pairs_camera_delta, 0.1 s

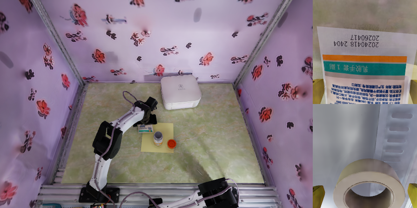R 0 543 801, 1 55 83, -7 -83 55, 92. L -72 121 1056, -4 37 93, 99 -13 9, 88. Camera 985, 0 -55 -83

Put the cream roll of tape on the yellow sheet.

R: position x=+0 y=+0 z=+0 rotation rx=+0.0 ry=-0.1 rz=-0.1 grip=+1 | L: position x=+5 y=+5 z=-3 rotation rx=-0.6 ry=+2.2 rz=+0.8 grip=-6
